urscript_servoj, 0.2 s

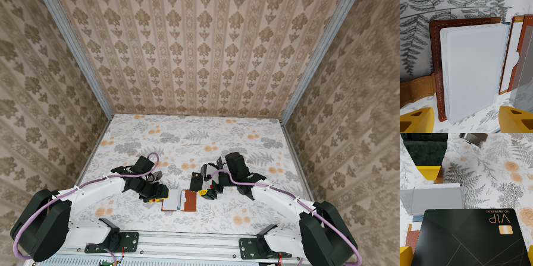R joints 28 72 35 -5 -41 -37, 216 -48 128, 13 85 -51, 99 -10 8, 84. L joints -30 74 36 -37 28 -33, 171 130 48, -2 -52 -85, 5 -85 52, 48. Camera -116 -40 837, 65 1 -76, 3 -100 1
servoj([0.4800, 1.2568, 0.6154, -0.0959, -0.7141, -0.6457]) # right
rq_move(24) # right
servoj([-0.5284, 1.2946, 0.6268, -0.6473, 0.4903, -0.5802]) # left
rq_move(125) # left

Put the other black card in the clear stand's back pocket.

servoj([0.4051, 1.4157, 0.9146, -0.6338, -0.6198, -0.9373]) # right
rq_move(29) # right
servoj([-0.5265, 1.3095, 0.6115, -0.5718, 0.5275, -0.5586]) # left
rq_move(123) # left
